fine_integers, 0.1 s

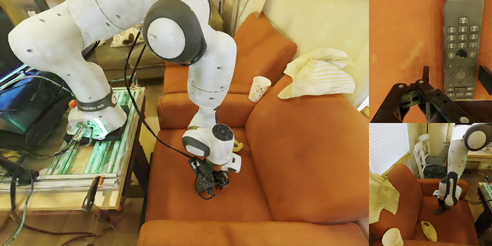R 409 -122 39, -4 -1 -100, -47 88 1, 69. Camera 328 -497 827, -4 69 -72, 100 0 -6
40916,-12152,3898,7557,-30052,-65,6858

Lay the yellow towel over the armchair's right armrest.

41711,-11138,12910,6763,-30690,-182,8820
